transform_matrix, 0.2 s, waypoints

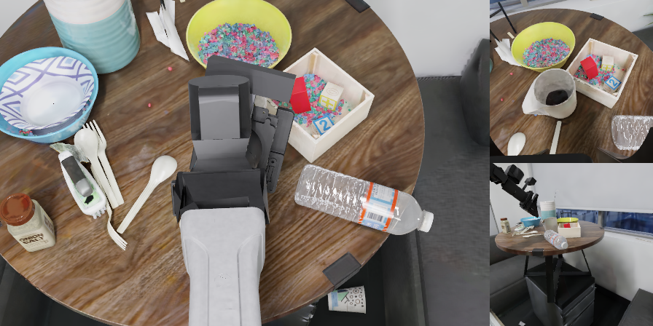R 498 -35 140, 73 -21 -65, -32 -94 -5, 56. Camera 147 -11 761, 48 -4 -87, -7 -100 0
matrix: 0.601 -0.324 0.731 0.498 -0.249 -0.945 -0.214 -0.035 0.760 -0.054 -0.648 0.140; gripper: 0.056

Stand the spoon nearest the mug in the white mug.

matrix: 0.531 -0.506 0.680 0.458 -0.366 -0.860 -0.355 0.015 0.765 -0.060 -0.642 0.112; gripper: 0.055
